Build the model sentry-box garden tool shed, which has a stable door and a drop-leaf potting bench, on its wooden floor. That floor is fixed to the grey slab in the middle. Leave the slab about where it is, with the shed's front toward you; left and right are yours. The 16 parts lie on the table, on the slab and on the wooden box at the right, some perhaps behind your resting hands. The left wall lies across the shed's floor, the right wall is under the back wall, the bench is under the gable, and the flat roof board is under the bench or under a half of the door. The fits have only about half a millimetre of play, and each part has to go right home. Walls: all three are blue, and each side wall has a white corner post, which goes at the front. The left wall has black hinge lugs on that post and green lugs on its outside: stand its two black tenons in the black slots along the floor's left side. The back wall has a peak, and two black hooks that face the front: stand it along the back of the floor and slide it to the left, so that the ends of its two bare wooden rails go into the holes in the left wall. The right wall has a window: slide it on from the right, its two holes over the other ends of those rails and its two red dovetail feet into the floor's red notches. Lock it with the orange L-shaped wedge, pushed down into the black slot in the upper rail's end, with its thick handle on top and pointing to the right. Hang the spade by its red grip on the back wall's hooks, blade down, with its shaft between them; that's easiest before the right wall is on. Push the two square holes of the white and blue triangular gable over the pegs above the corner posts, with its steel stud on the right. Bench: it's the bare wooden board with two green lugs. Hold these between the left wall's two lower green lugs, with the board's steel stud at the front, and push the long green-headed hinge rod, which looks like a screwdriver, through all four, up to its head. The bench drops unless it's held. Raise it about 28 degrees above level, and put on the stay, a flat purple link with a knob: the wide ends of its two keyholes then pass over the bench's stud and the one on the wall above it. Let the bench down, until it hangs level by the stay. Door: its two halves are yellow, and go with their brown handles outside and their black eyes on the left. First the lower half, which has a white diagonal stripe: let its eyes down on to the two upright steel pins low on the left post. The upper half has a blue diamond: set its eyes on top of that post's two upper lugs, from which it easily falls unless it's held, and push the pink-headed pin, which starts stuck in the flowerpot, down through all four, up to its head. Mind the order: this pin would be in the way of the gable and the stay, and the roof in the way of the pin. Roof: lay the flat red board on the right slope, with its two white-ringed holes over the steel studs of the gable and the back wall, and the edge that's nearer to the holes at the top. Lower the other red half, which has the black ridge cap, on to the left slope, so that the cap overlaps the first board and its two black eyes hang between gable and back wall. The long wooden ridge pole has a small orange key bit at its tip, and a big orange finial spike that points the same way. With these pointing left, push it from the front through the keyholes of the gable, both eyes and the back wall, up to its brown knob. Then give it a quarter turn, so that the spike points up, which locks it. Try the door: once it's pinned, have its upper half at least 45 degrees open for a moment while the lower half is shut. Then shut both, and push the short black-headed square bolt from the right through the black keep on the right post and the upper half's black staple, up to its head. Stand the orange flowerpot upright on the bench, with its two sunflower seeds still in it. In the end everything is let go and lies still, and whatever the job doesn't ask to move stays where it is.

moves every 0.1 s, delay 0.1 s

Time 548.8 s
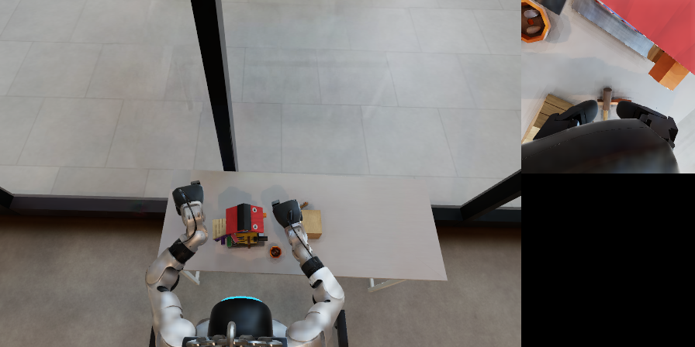C563 R524760340504598521441485580022e549724273 L453727335505600499494502600092e438712282

R499512507498505490500
R501509507499504491500
R501506506500503494500
R501504506501502496500
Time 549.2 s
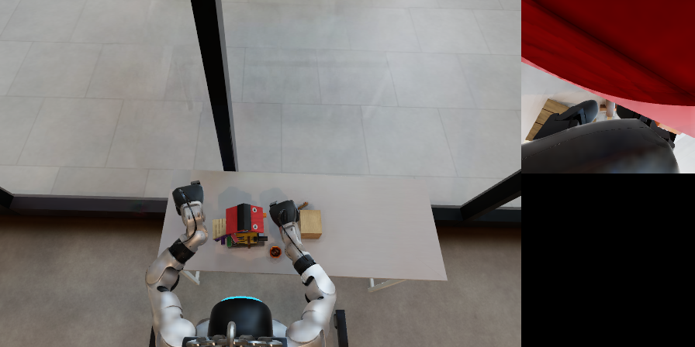C563 R523766341514598517444494583022e545725275 L453727335505600499494502600092e438712282

R500503506502501497500
R499503507502501497500
R499502507502500497500
R499501506
